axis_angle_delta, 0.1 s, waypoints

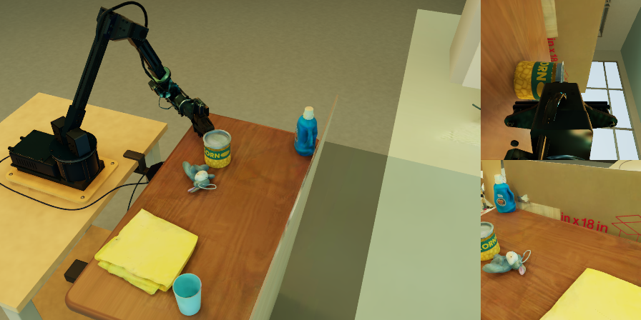R 235 187 69, 84 -53 -10, 8 -5 100, 1. Camera 600 -584 730, -26 70 -67, 94 35 0

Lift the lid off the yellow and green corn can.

position: -0.1 0.1 1.7; rotation: -0.11 -0.81 -0.57 0.8; gripper: 0.0
